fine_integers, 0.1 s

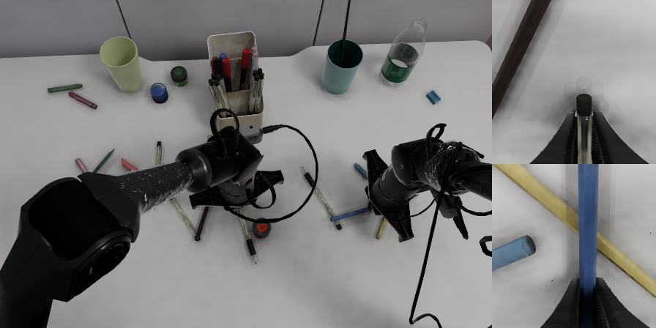R 269 -254 19, 1 2 -100, -97 -25 -1, 6. L 289 3 19, 1 0 -100, 25 -97 0, 8. Camera 18 0 838, 39 -2 -92, -4 -100 0
26878,-25353,1944,-24695,19126,107,640,28888,316,1853,31153,3973,145,831

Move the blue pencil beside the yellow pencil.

23754,-27021,3351,-24427,18913,-553,0,29338,339,4922,29876,3808,2195,0
